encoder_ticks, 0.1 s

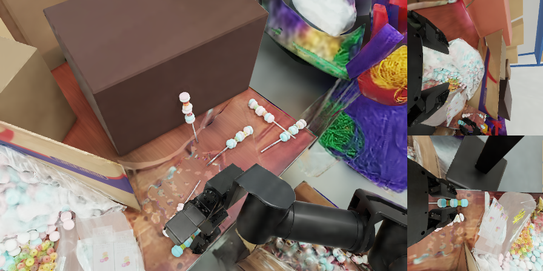R joints -24 -51 48 -131 19 39 81, 284 -101 16, -15 37 -92, 92 39 1, 26. L joints 26 27 75 -153 8 76 -88, 263 434 265, 75 -32 -58, -40 -92 0, 82. Camera 142 -48 853, 43 -21 -88, -36 -93 4
1780,1473,2596,552,2265,2486,2968,26,2341,2351,2901,310,2136,2908,1045,82

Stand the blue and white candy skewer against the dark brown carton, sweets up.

1790,1463,2573,529,2249,2500,2961,24,2341,2351,2901,310,2136,2908,1045,82
